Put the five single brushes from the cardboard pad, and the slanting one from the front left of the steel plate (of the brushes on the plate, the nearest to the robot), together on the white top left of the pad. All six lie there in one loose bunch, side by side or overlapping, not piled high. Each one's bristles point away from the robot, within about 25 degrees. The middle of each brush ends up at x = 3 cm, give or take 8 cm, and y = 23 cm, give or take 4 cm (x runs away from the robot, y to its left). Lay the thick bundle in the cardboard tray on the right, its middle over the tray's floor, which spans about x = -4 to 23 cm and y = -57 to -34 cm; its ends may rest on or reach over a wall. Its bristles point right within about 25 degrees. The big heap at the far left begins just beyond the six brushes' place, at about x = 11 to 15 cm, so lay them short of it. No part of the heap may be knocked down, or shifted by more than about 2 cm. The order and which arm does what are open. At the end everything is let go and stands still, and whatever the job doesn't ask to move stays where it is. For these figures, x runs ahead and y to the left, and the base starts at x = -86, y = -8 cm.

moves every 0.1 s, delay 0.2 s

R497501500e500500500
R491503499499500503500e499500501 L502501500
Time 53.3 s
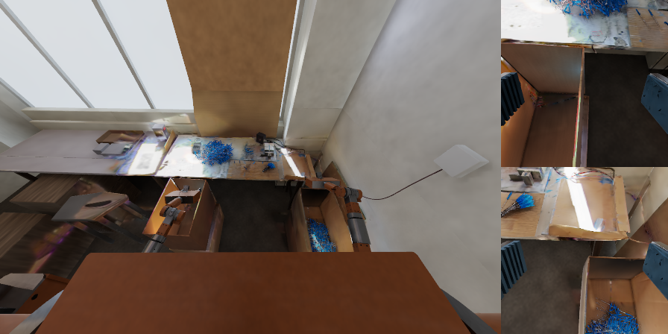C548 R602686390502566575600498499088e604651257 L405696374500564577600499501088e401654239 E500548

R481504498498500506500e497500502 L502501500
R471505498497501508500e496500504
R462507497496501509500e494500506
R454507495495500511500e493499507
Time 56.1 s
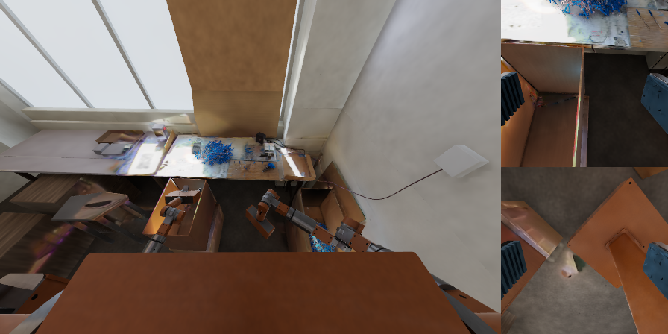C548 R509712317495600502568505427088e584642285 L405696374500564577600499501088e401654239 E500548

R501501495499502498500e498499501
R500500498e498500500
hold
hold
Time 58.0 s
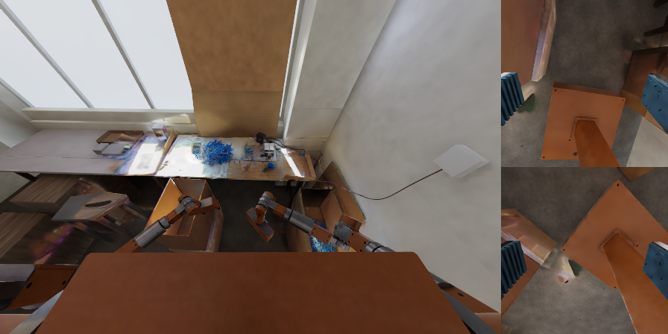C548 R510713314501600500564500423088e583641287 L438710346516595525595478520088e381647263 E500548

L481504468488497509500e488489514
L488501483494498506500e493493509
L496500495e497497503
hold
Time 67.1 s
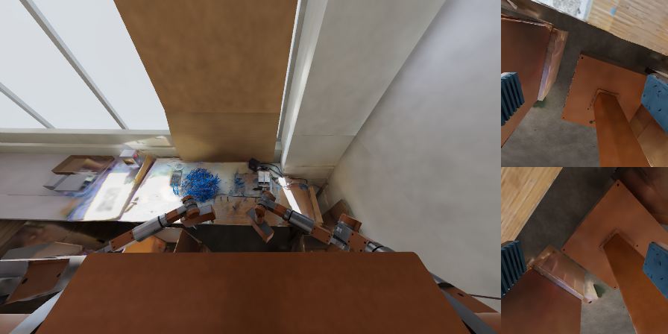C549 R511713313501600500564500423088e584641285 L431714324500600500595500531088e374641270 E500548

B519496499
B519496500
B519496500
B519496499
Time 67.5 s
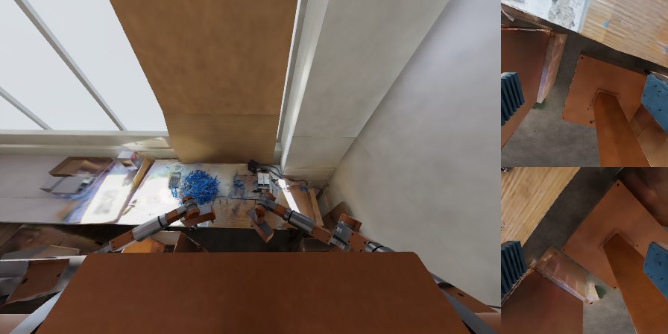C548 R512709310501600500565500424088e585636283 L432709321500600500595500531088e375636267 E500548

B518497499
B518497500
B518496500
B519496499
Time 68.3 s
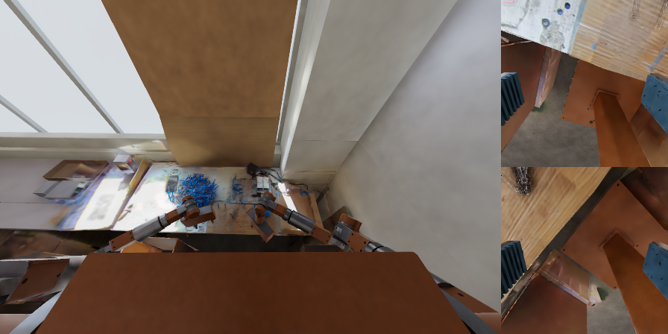C548 R509712314501600500564500423088e582640286 L430712325500600500595500530088e372639272 E500548

B519496499
B519496499
B519496500
B519496500
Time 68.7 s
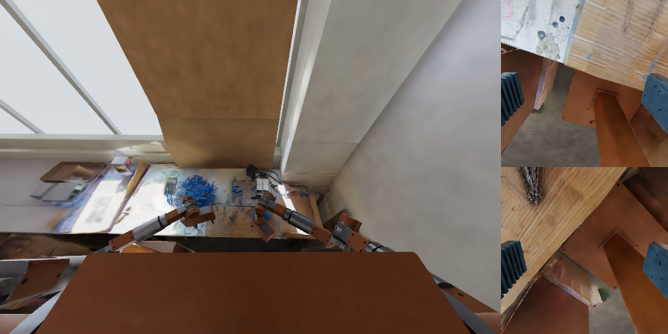C548 R509710314501600500564500423088e582638287 L429710326500600500595500531088e372637272 E500548

B519496499
B519496499
B519496500
B519496500
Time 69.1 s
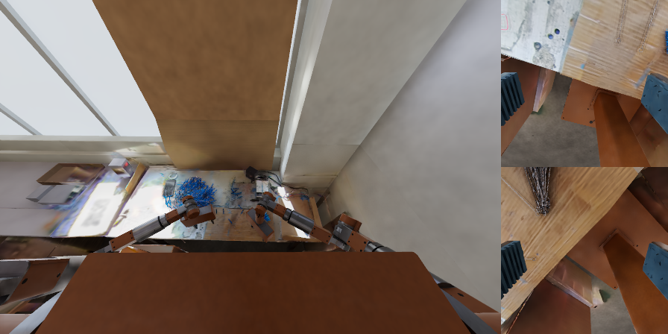C549 R510713314501600500564500423088e582641286 L430714326500600500595500530088e373641273 E500548

B518496499
B518496499
B518497499
B519497500
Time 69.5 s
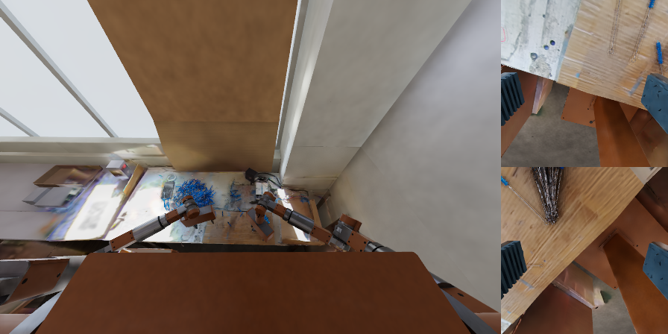C549 R508713312501600500565500424088e581641285 L429714323500600500595500531088e371641269 E500548

B519497500
B519496499
B519496499
B519496500
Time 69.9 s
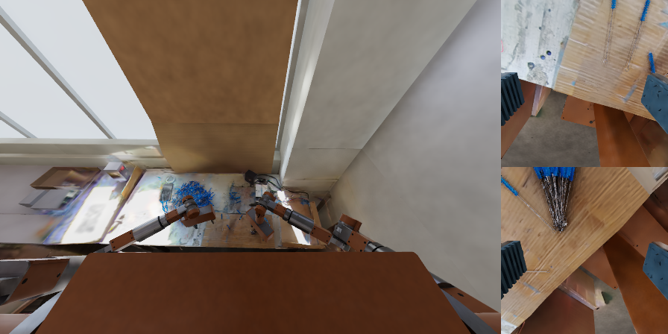C549 R512714314501600500564500423088e584642286 L432714325500600500595500530088e375641272 E500548

B519496500
B519496500
B519496499
B519496499
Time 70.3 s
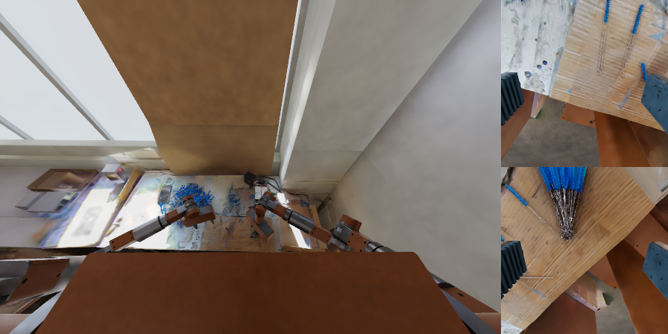C548 R509709315501600500564500424088e582637288 L430710327500600500595500531088e372637273 E500548

B519496499
B519496499
B519496500
B518496500
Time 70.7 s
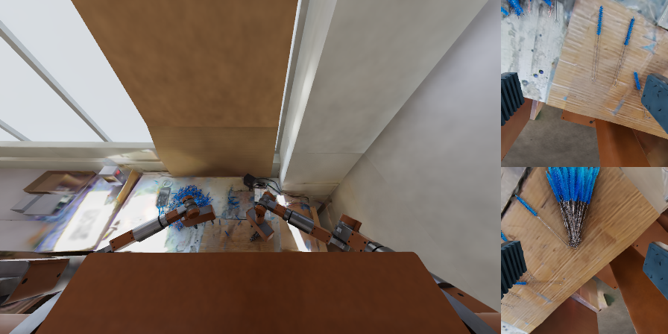C548 R509713315501600500563500423088e582641287 L430714327500600500596500529088e372641275 E500548

B518496499
B518496499
B519496500
B519496500
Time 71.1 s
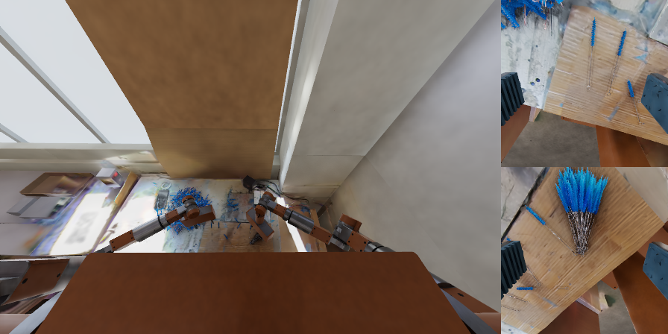C549 R510714313501600500563500422088e582642284 L431715326500600500596500529088e372642273 E500548

B514497500
B509498500
hold
hold
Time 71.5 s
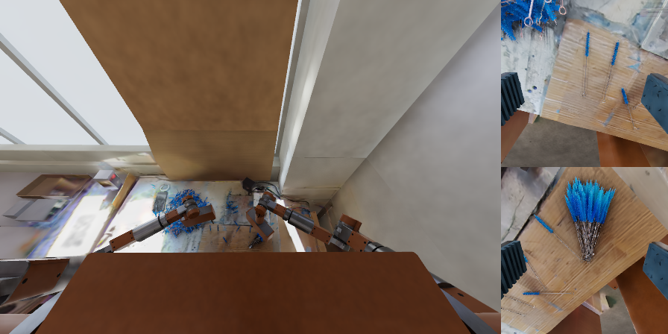C548 R509713315501600500564500423088e581641286 L429714326500600500595500530088e372641273 E500548

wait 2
R499519500e497506489
R500554496e489516468
R504562489e488517463
R504533488e495509479
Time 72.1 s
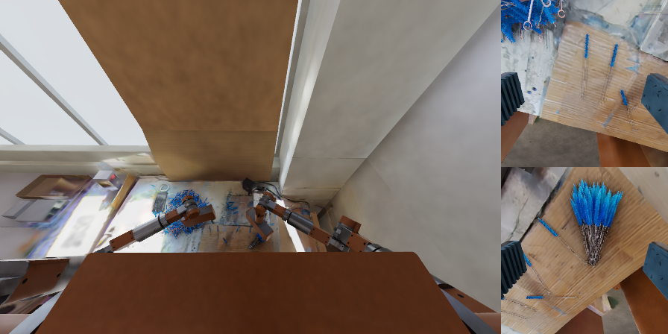C548 R508719316500600501564501423088e580642284 L429714326500600500595500530088e372641273 E500548

R501507495
hold
hold
hold
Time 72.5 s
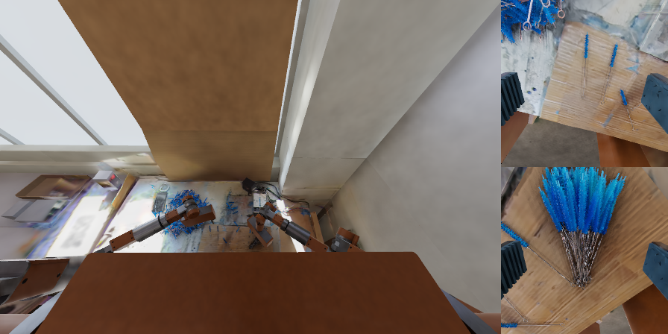C548 R510732311501600499564499423088e577646276 L429714326500600500595500530088e372641273 E500548

R499505501500500500476 L500500500500500500460
R499510501500500500476 L500500500499500500460
R500511501500500500485 L500500500500500500460
R499511502500501500495e490504487 L500500500500500500460e505505493
R499512502e488504486 L500500499500500500468e506506493
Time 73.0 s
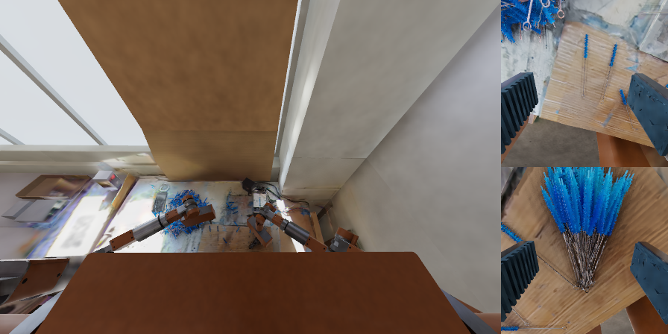C548 R509734312500600500563499423068e576646275 L429713326500600500595500530061e372641273 E500548

R498512497 L502500499500500499480
R500512499 L499500500500500500492
R500512500
R500510500
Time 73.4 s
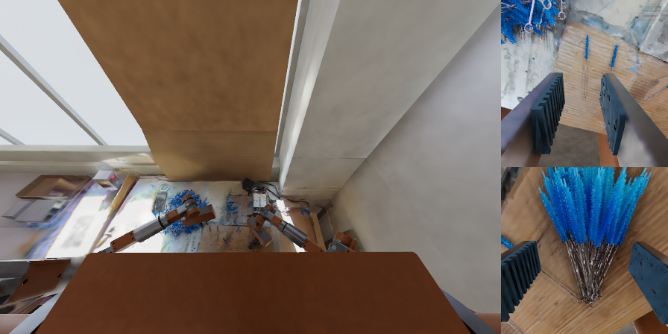C548 R509739314500600500563500422066e573647272 L429713326500600500595500530025e373641272 E500548

R500509499
R500505499500501500460e495501494 Le505504496
R500501500500501500460e496501494 Le505503496
R499500499499500500460
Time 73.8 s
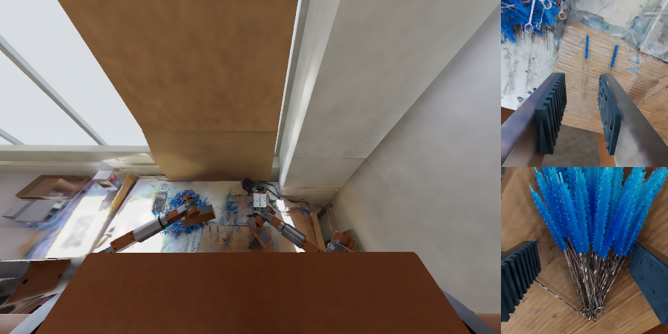C548 R509742314500600500563500422061e571647272 L429713326499600500595501530023e373641272 E500548

R500500500500500500460
R500500500500500500469
R500500499500500500473
R500500500500500500473
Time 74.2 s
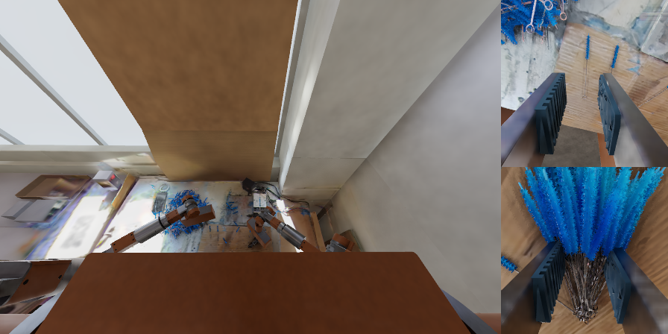C548 R509743314501600500563500422028e570647271 L429713326499600500595501530023e373642271 E500548

R500500500500500500473
R500495500
R500492500
R500492501
R500493500
R500493500
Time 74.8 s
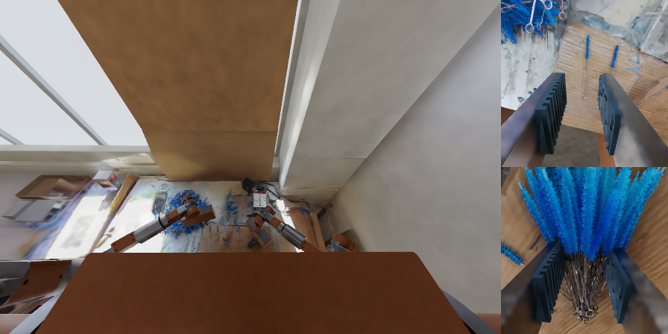C548 R508741314500600500563500422028e571647271 L429713326499600500595501530023e374642271 E500548

R499493500
R499494500
R500495500
R501496500
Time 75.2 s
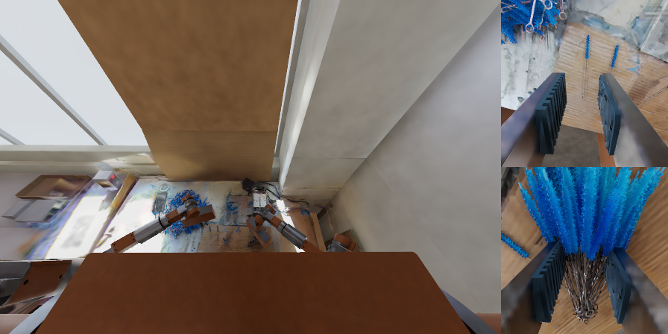C548 R508738314500600500563500422028e572647271 L429713326499600500595501530023e374642271 E500548

R500496500
R500497500
R500497501
R500496500
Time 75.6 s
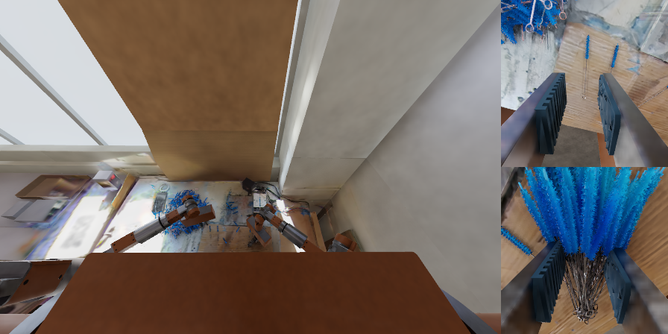C548 R508736314500600500563500422028e572647271 L429713326499600500595501530023e374642271 E500548

R499496500
R500496500
R500496501
R500496501
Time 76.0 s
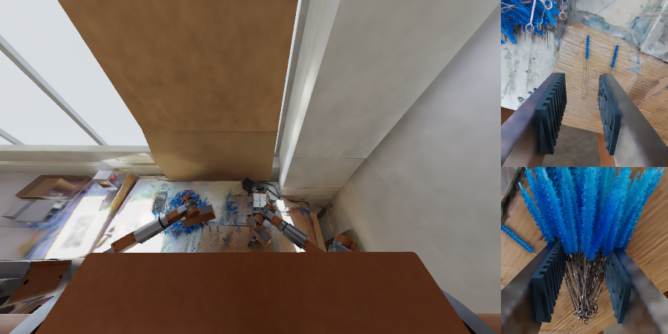C548 R508735314500600500563500422028e573647271 L429713326499600500595501530023e374642271 E500548

R500496500
R499496500
R500496500
R500498500
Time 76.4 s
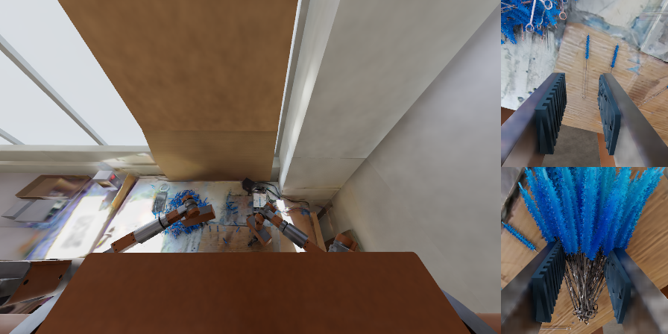C548 R508733313500600500563500422028e573647271 L429713326499600500595501530023e374642271 E500548

hold
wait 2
R511502500499504501490e509503496
R541507502497514502490e531509485
R582512505496525502490e556513472
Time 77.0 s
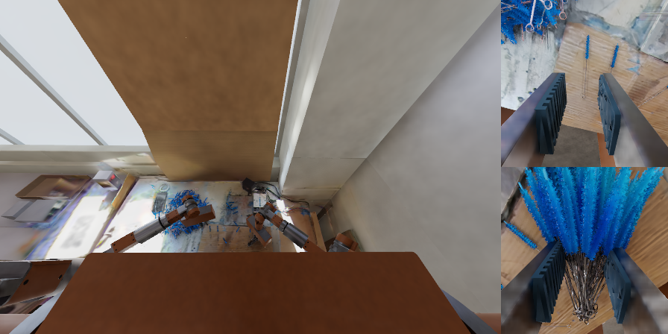C548 R509732314500600500562500422028e576648270 L429713326499600500595501530023e374642271 E500548

R615511506498532500490e573511461
R630504506500532498490e577505457
R619497504502527497490e566498461
R581495502503517496490e543496474
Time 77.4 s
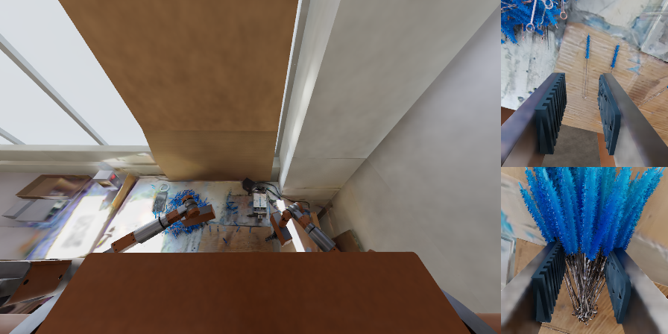C548 R545735316497600498529499404028e596651259 L429713326499600500595501530023e374642271 E500548

R534497500501506498490e517498489
R507499499
hold
hold
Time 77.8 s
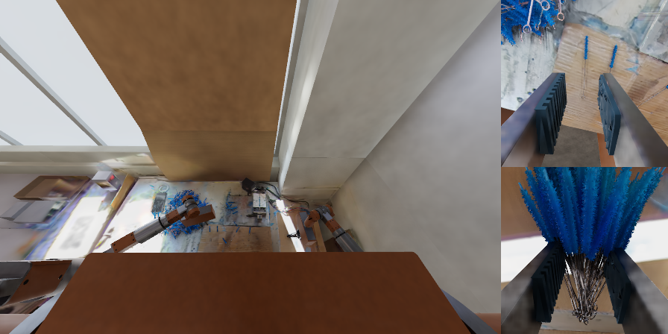C548 R573734316501600500508500400028e612651250 L429713326499600500595501530023e374642271 E500548

hold
R500504501
R499509500
R500510500
R500510500
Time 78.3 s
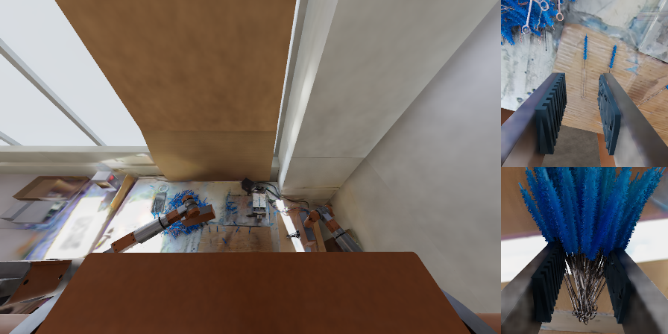C548 R573735316500600500509500400028e612651249 L429713326499600500595501530023e374642271 E500548

R500510500
R500510499
R500509499
R500508500
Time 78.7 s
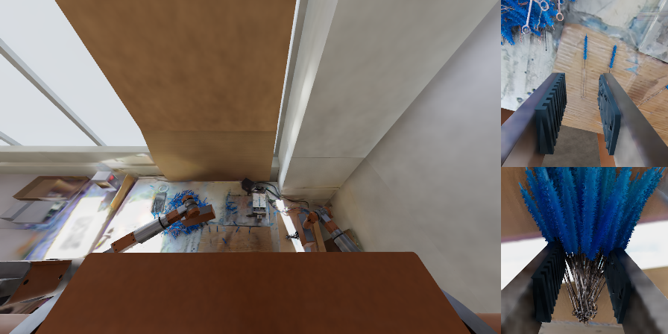C548 R572739316500600499509499400028e611651249 L429713326499600500595501530023e374642271 E500548

R500504500500500500531
R500501500500500500531
R500499500500500500532
R500499500500500500519
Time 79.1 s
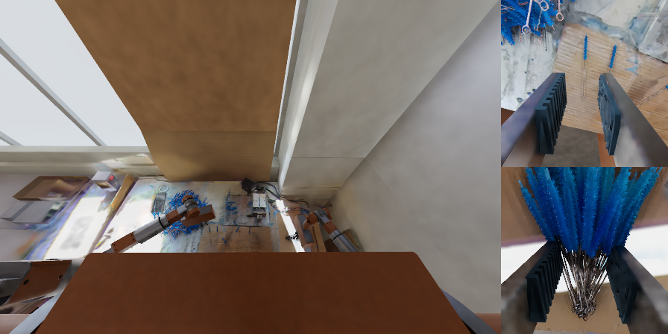C548 R573742316500600499508499400032e610651250 L429713326499600500595501530023e374642271 E500548

R500494500500500500513
R500488500500500500506
R500486501
R500486501
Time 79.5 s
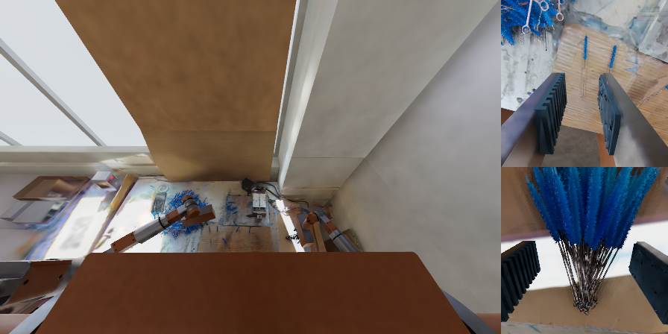C548 R572740316500600500509500400069e610651250 L429713326499600500595501530023e374642271 E500548

R500491500
R500491500
R500487500
R500485501
